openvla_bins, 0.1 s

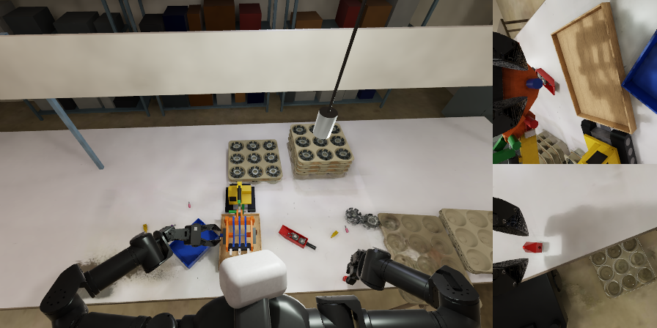R 477 531 1124, 0 64 77, -32 73 -61, 31. L -125 323 1082, 72 21 67, -1 -95 31, 36. Camera 1258, 0 -64 -77

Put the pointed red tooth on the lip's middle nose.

129 130 131 128 131 132 85 128 128 128 128 128 128 98
